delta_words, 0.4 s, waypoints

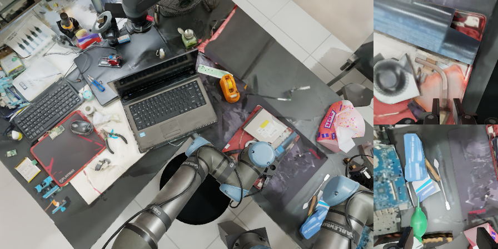R 541 967 6, 0 100 0, -56 0 83, 76. L 216 1181 112, 0 100 0, -44 -1 -90, 19. Camera 1241, 0 98 22, 100 0 0

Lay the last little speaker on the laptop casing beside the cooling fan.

R right 0 tipaway 0 close 1 L left 127 up 7 away 57 ccw 17 open 1
